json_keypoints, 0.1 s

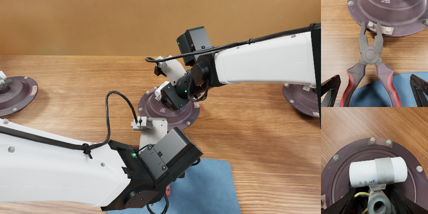R 439 -7 87, 42 43 -80, 74 -67 3, 39. L 275 28 59, 72 1 -70, 0 -100 -1, 92. Camera 1 -1 531, 67 3 -74, 3 -100 -1
{"right": {"points": [388.7, -59.2, 182.8, 417.6, 12.6, 86.6, 461.0, -26.7, 88.2]}, "left": {"points": [188.8, 27.1, 142.9, 274.6, -28.2, 58.5, 274.9, 83.9, 59.8]}}

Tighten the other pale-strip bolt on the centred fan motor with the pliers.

{"right": {"points": [388.8, -59.1, 182.8, 421.9, 9.0, 86.7, 457.1, -22.9, 88.0]}, "left": {"points": [185.0, 33.5, 121.9, 269.7, -19.9, 34.9, 269.9, 92.9, 39.1]}}
